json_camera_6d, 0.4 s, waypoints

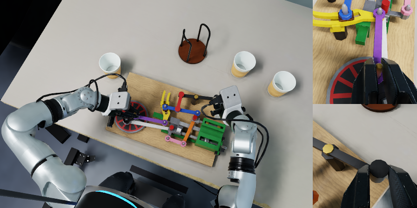R 190 -17 914, -29 -53 80, 93 -34 12, 17. L -63 32 895, 82 29 50, -13 93 -34, 8. Camera 944, 0 -33 -94
{"right": {"position": [0.190, -0.017, 0.914], "rotation": [-0.206, -0.777, -0.595, 0.935, -0.336, 0.115], "gripper": 0.017}, "left": {"position": [-0.063, 0.032, 0.895], "rotation": [0.564, -0.208, -0.799, -0.130, 0.933, -0.335], "gripper": 0.008}}

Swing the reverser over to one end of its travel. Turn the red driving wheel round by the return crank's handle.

{"right": {"position": [0.192, -0.023, 0.917], "rotation": [-0.264, -0.751, -0.606, 0.894, -0.426, 0.139], "gripper": 0.000}, "left": {"position": [-0.063, 0.032, 0.895], "rotation": [0.564, -0.208, -0.799, -0.130, 0.933, -0.335], "gripper": 0.005}}
